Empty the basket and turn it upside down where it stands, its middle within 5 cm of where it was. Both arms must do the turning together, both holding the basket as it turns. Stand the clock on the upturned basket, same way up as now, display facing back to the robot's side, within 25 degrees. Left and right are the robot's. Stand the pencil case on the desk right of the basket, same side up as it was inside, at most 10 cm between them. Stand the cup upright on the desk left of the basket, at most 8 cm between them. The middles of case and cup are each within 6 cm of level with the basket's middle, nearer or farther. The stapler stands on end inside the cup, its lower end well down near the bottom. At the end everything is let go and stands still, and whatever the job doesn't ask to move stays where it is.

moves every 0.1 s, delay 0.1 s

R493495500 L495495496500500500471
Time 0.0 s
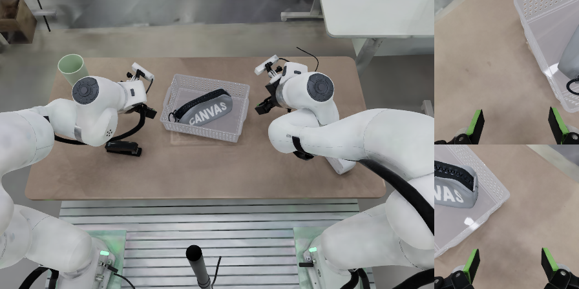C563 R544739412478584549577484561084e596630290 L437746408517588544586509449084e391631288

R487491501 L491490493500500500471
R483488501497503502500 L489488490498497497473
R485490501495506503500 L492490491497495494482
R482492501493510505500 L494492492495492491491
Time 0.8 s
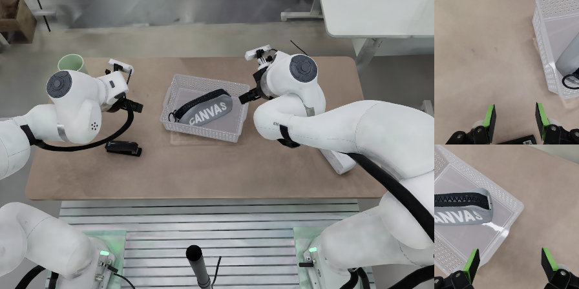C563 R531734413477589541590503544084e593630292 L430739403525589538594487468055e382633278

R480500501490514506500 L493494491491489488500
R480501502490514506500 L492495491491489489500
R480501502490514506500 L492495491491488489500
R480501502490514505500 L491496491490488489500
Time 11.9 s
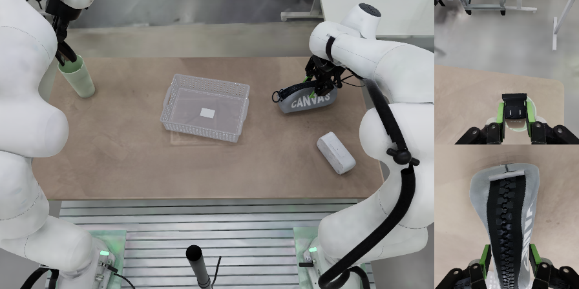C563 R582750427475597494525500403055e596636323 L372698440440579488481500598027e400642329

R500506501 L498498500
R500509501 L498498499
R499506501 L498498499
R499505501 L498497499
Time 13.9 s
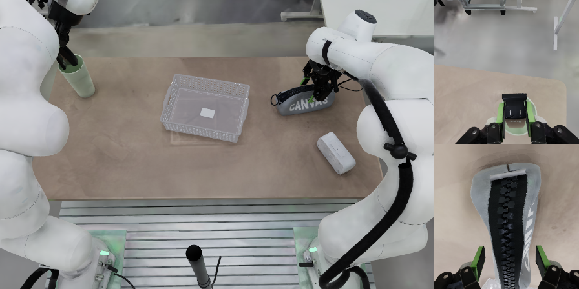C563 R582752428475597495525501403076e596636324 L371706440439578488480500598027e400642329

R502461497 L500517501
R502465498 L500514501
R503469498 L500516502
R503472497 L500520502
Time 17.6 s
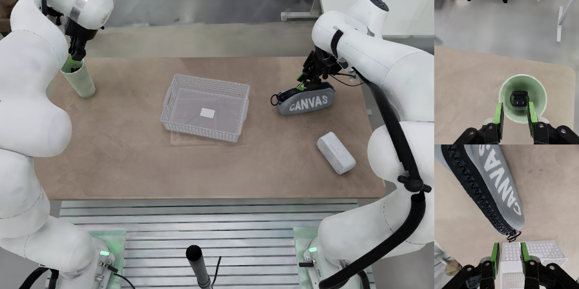C563 R570734422464593497486492401031e596632311 L381718438444582487476499597033e401642330

R487500495497513504500 L534508492503491489500
R490500496498510504500 L528506493502492490500
R488501495497511504500 L529506493502492490500
R487500495496514505500 L534509492503490489500
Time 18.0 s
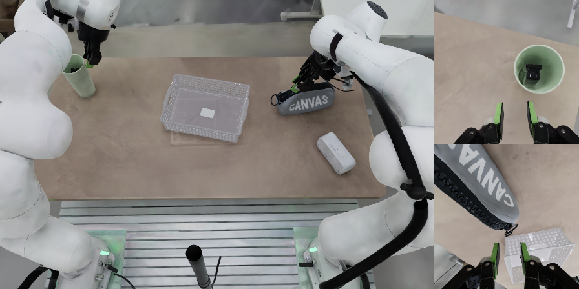C563 R566734420459591499470486406031e596632308 L394721435457589485465499594033e402642329

R489501496497510504500 L527507494502492491500
R489501494497510504500 L526506493502491490500
R486500495495514505500 L531508492502488487500
R489500496497510503500 L523506494501492491500
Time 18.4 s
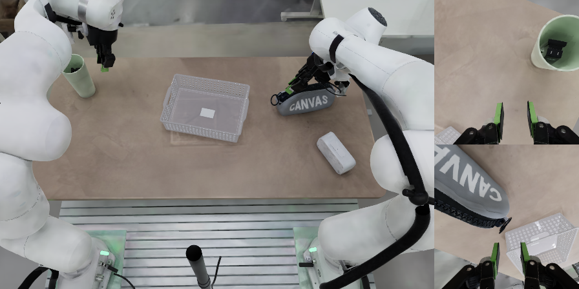C563 R561734418453588501455477414031e596631306 L407724432473595483452502587033e402641328

R490500495497510503500 L521506494501492492500
R487500495495514505500 L530507494501488488500
R484501492494515506500 L534509492500486485500
R483501493493515506500 L530508493500486485500
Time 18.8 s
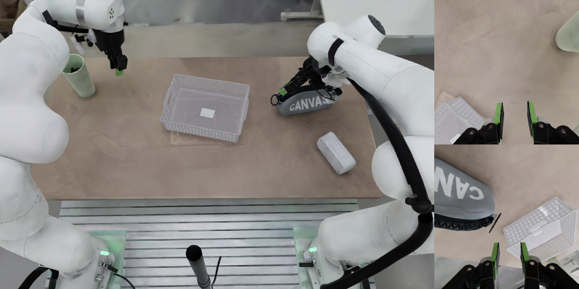C563 R556734416448585504442468425031e596631304 L418726430491598482439509579033e401640326

R484500494493516506500 L530507493499486485500
R484500494493516507500 L528507492498487486500
R484500492493515507500 L526506494498487486500
R485500493492514507500 L526506495498486486500
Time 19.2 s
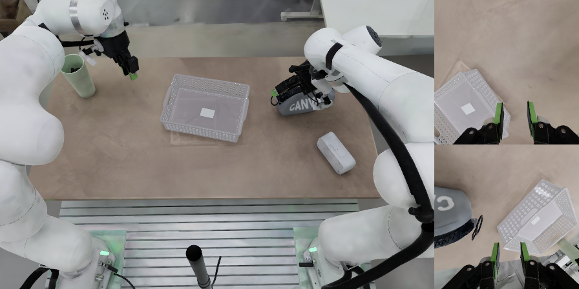C563 R549734413441581507431454445031e595631301 L430729427516597481428525565033e400639324

R485501493492514506500 L524506494496486486500
R484501494492514506500 L523506494496487486500
R484502493491515507500 L522507496495487485500
R485502493491514507500 L521507495495487485500
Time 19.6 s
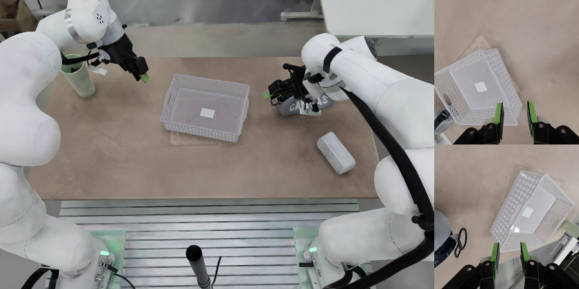C563 R542734411435575509426440468031e595630299 L440731425539590481423543548033e398639323

R485504493491513507500 L518508496494488486500
R485504494491514507500 L517508496494488486500
R486506495491514507500 L515510498493488486500
R487508494490513507500 L513512499493489486500
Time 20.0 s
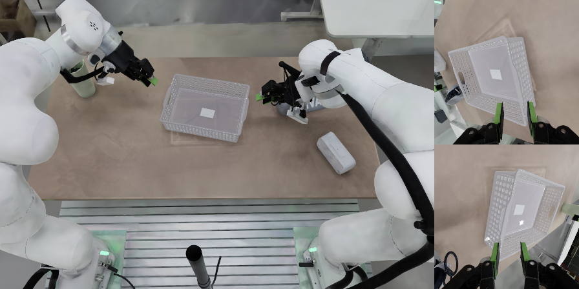C563 R536735408429570512429429493031e595630298 L447734423560578482427562528033e397639324

R491510496491510507500 L509514500494491487500
R495512499493508505500 L506513500495493489500
R498510501497505503500 L502507500497496494500
R499508500 L502505501
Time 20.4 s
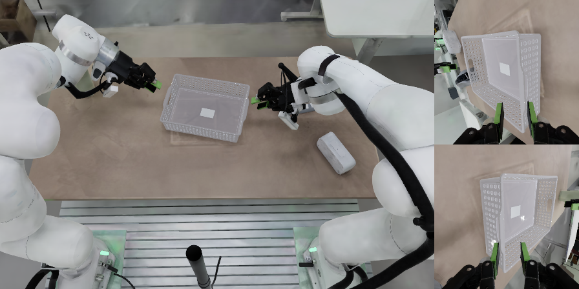C563 R532739406425565514436424511031e594630300 L450740423574566485436575514033e397640327

R499507500500502500500 L502506501
R500510500 L502509500499499499500
R500507501 L502507501
R500506501 L501505501
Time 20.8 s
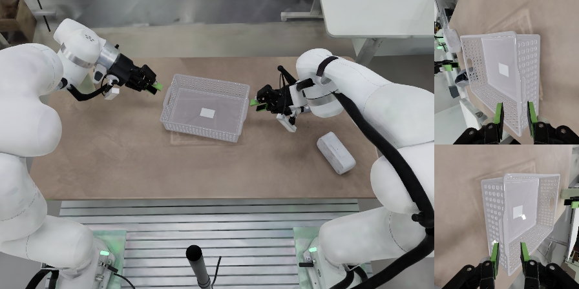C563 R532742406425565514437424512031e594631301 L450742423575565484437576513033e397641328

R500507501 L501505501
R500509501 L501508501
R500507501 L501507501
R500503501 L501503501
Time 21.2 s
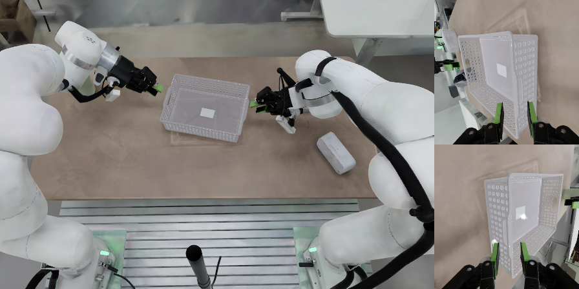C563 R532744406425565514437424513031e593631303 L450744423575565484437576513033e397641329

hold
hold
hold
hold
hold
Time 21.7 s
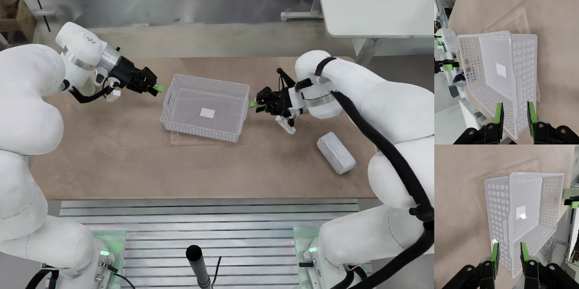C563 R532744407425564515437424512031e593631303 L451745423575564485437576513033e397641329

hold
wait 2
R496503501 L504504499
R492507502 L508508498
R489509502 L511510498
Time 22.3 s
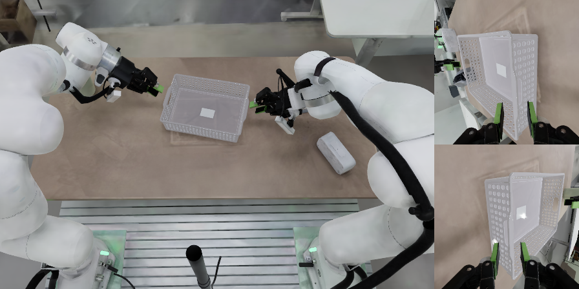C563 R531745406425565515437424512031e593631304 L452745423575564485437577513033e398642330

R490508503 L510508499
R495504502 L505504500
R496503502 L504504500
R495503502 L504504499
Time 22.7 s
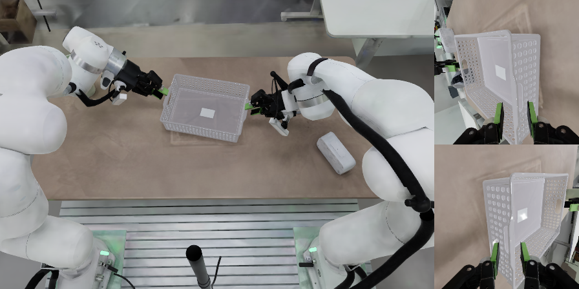C563 R528748407425565515437424512031e591632307 L455748422575564485437577513033e399642331

R493505503 L506505499
R496503502 L504503499
R497502502500501500500 L503503500
R496502502 L504504499
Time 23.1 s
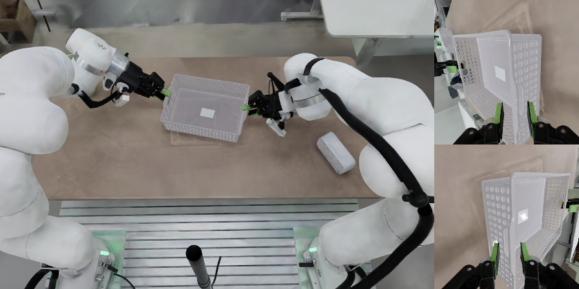C563 R526750407425565515437424513031e591632309 L456750422575564485437577513033e399643331

R494504501 L506505499
R497503501 L504504500
hold
hold
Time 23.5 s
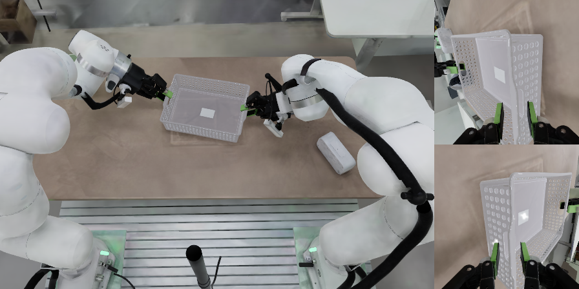C563 R524751408425565515437424513031e590632310 L458751421575564485437577513033e400643331

hold
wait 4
R500500500500500501470 L500500500500501500467
R500500500500500500470 L500500500500501500467
R500501500500500500473 L500500500500500500470
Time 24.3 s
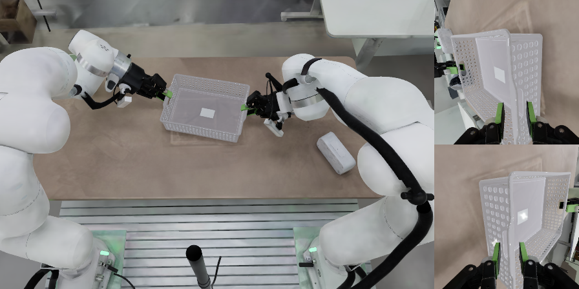C563 R525751408425564516437423513017e590632310 L458751422575564484437577513022e400643332

R500501500500500500483 L500500499500500500479
R500502500500500500490 L499500499500500500487
R500502500500500500490 L499499499500500500488
R501493500500500504490 L499491499499500496488
R501484501501499508490 L499482498498499492490
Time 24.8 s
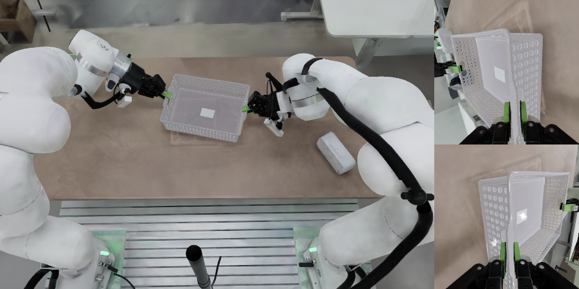C563 R524750408424564515438423513010e590632310 L458751422576564484438577513013e399643332

R502469503503497513490 L500468497497498486490
R502463504503497516490 L500461496497497484490
R502461506503495518491 L500458494498495482490
R502463508503494517491 L500460492498494483490
